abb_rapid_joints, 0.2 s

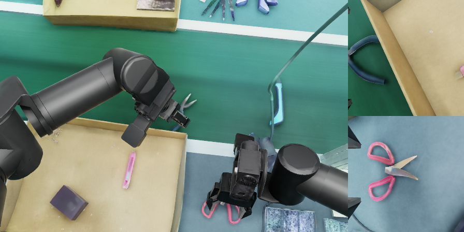R joints -45 -47 83 -108 -159 22 -82, 204 -120 60, -42 6 -90, -14 -99 0, 69. L joints -61 23 -76 -71 -80 -62 -37, 457 59 49, 17 -15 -97, 49 87 -5, 105. Camera 155 11 860, 34 4 -94, 11 -99 0
T_ROB_R: MoveAbsJ [-45.0,-46.7,82.5,-108.3,-159.3,21.7,-81.6], vmax, fine, tool0;
T_ROB_R: g_MoveTo 68.9;
T_ROB_L: MoveAbsJ [-60.8,22.5,-75.7,-70.6,-80.3,-62.2,-37.4], vmax, fine, tool0;
T_ROB_L: g_MoveTo 105.3;

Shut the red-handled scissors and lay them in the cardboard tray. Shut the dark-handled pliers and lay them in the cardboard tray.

T_ROB_R: g_MoveTo 69.3;
T_ROB_L: MoveAbsJ [-61.1,21.1,-77.5,-68.2,-84.9,-60.5,-32.1], vmax, fine, tool0;
T_ROB_L: g_MoveTo 106.6;
